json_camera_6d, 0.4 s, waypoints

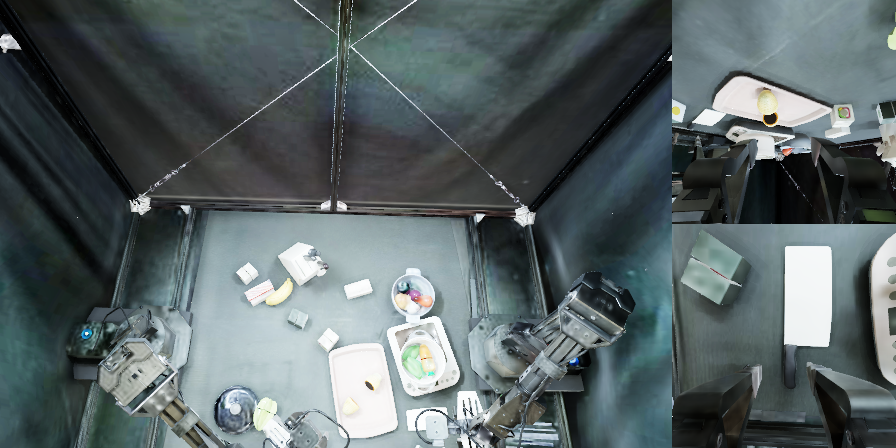R 299 499 1094, -13 45 89, -3 -89 45, 40. L -47 460 1028, 51 -20 83, -71 -65 28, 52. Camera 1241, 3 -44 -90
{"right": {"position": [0.299, 0.499, 1.094], "rotation": [-0.991, -0.030, -0.127, -0.030, -0.895, 0.445], "gripper": 0.040}, "left": {"position": [-0.047, 0.460, 1.028], "rotation": [-0.486, 0.735, 0.473, -0.706, -0.649, 0.283], "gripper": 0.052}}

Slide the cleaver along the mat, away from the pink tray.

{"right": {"position": [0.303, 0.508, 1.128], "rotation": [-0.993, -0.034, -0.112, -0.019, -0.900, 0.436], "gripper": 0.040}, "left": {"position": [-0.047, 0.459, 1.028], "rotation": [-0.485, 0.735, 0.473, -0.707, -0.649, 0.283], "gripper": 0.052}}
